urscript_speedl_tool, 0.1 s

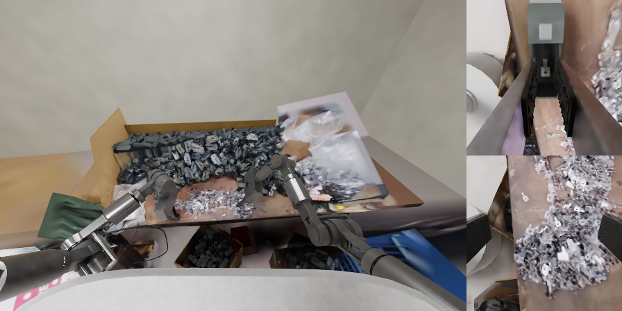R 35 732 528, -49 87 2, 3 -1 100, 94. L -327 815 473, 0 100 1, 4 -1 100, 15. Base. Camera 858, 0 64 77, 100 -1 0

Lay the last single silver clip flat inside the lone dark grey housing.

speedl(in_tool([0.000, 0.000, 0.000, 0.00, 0.00, 0.00]), a=5) # right
rq_move(0) # right
speedl(in_tool([0.003, -0.004, 0.000, 0.00, 0.00, 0.00]), a=5) # left
rq_move(203) # left
set_base([0.000, 0.000, 0.00])
